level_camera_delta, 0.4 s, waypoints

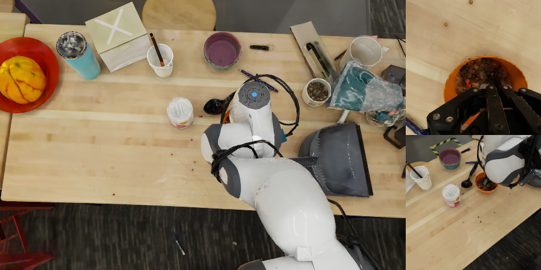R 113 1089 258, 0 100 0, -93 0 -36, 4. Camera 1130, 0 98 22, 100 0 0

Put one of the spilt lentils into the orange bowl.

R498494508500500501496
